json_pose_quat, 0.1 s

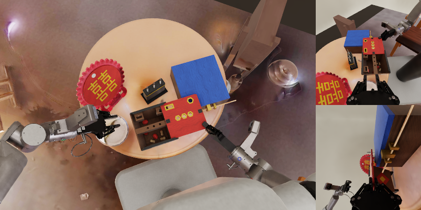R 248 -199 127, 89 46 0, 0 0 -100, 5. L 342 100 270, -5 -82 -58, -100 6 0, 23. Camera 141 28 1176, 22 -8 -97, -35 -94 0
{"right": {"position": [0.248, -0.199, 0.127], "rotation": [0.603, -0.604, 0.368, -0.369], "gripper": 0.005}, "left": {"position": [0.342, 0.100, 0.270], "rotation": [0.334, 0.610, -0.645, 0.317], "gripper": 0.023}}

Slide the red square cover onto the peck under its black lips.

{"right": {"position": [0.248, -0.184, 0.128], "rotation": [0.602, -0.605, 0.370, -0.366], "gripper": 0.000}, "left": {"position": [0.343, 0.100, 0.270], "gripper": 0.024}}
